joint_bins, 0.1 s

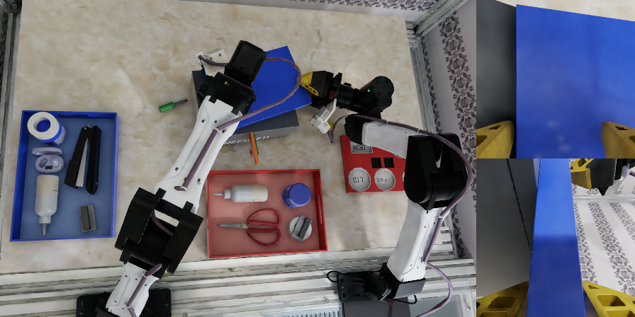R joints 3 139 77 65 -71 -88, 505 -114 105, 27 96 0, 0 0 100, 30. L joints -25 123 109 -52 -4 -50, 462 73 118, 40 -12 -91, 34 -90 27, 60. Camera 153 202 860, 20 -19 -96, -5 -98 19

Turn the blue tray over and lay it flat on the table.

128 128 128 128 128 128 82 128 128 128 128 128 128 165
